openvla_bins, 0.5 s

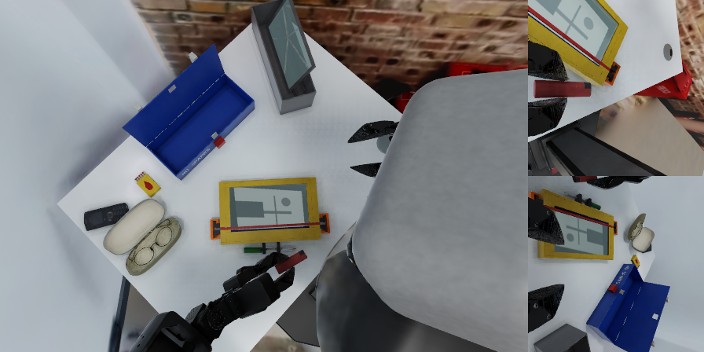R 186 -45 682, -83 15 54, -5 -98 18, 51. L 53 201 746, 64 -21 74, 49 85 -19, 21. Camera 854, 0 -19 -98

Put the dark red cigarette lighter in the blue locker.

128 128 128 128 128 128 145 111 81 127 128 126 117 0
